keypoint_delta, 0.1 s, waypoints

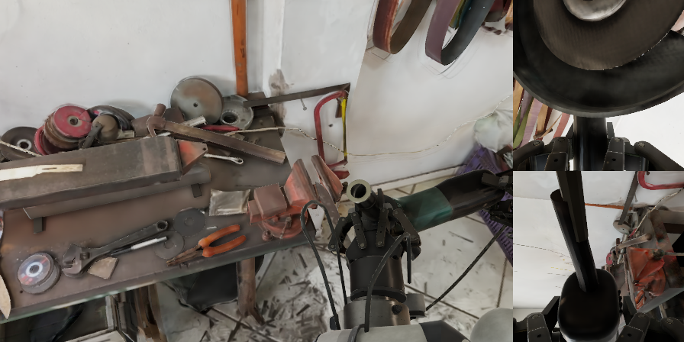R 424 658 434, -88 10 46, 13 99 2, 70. L 186 576 362, 8 -2 100, -90 42 8, 34. Camera 926, 0 81 59, 100 0 0

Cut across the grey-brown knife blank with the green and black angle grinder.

R497504501505537500495460499 L499501502528487496468514502
